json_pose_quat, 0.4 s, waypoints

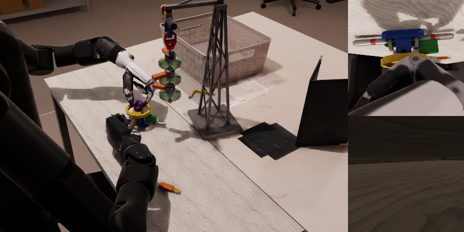R 341 34 37, 73 65 -22, -66 75 2, 13, tips 6 98 169, 9 137 178, -12 101 122, -23 102 121, -37 101 123. L 392 88 69, -58 -64 -50, 71 -70 7, 26, tips 29 108 163, 31 158 167, 30 111 106, 50 114 101, 65 118 97. Camera 47 -779 683, 39 72 -58, 88 -48 -1
{"right": {"position": [0.341, 0.034, 0.037], "rotation": [0.582, -0.272, 0.732, 0.227], "gripper": 0.013, "thumb": [0.006, 0.098, 0.169], "index": [0.009, 0.137, 0.178], "middle": [-0.012, 0.101, 0.122], "ring": [-0.023, 0.102, 0.121], "little": [-0.037, 0.101, 0.123]}, "left": {"position": [0.392, 0.088, 0.069], "rotation": [0.220, 0.806, 0.321, -0.447], "gripper": 0.026, "thumb": [0.029, 0.108, 0.163], "index": [0.031, 0.158, 0.167], "middle": [0.030, 0.111, 0.106], "ring": [0.050, 0.114, 0.101], "little": [0.065, 0.118, 0.097]}}

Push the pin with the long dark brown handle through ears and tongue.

{"right": {"position": [0.344, 0.037, 0.037], "gripper": 0.001}, "left": {"rotation": [0.220, 0.805, 0.321, -0.447], "gripper": 0.009}}
